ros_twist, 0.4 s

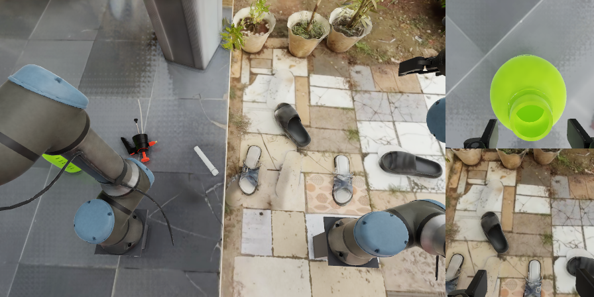R 375 -462 712, 48 -1 -88, 2 -100 2, 87. L 318 739 399, 0 -1 -100, 74 -67 0, 70. Camera -114 0 1269, 42 5 -91, 5 -100 -3

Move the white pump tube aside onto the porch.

right_twist: {linear: {x: 0.000, y: 0.000, z: 0.000}, angular: {x: 0.00, y: 0.00, z: 0.00}}
right_gripper: {position: 0.087}
left_twist: {linear: {x: 0.002, y: -0.051, z: 0.127}, angular: {x: 0.00, y: 0.01, z: 0.00}}
left_gripper: {position: 0.051}
